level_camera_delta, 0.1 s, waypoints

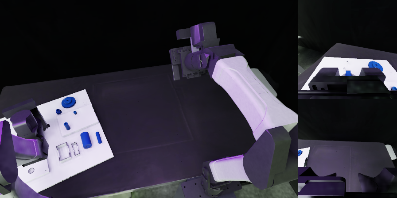R 130 497 517, -19 67 71, 97 1 25, 73. L -448 665 430, -51 30 81, 85 1 53, 17. Camera 719, 0 78 63, 100 0 0

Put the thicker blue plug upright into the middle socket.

R500500500500500500501 L501482499495500497485
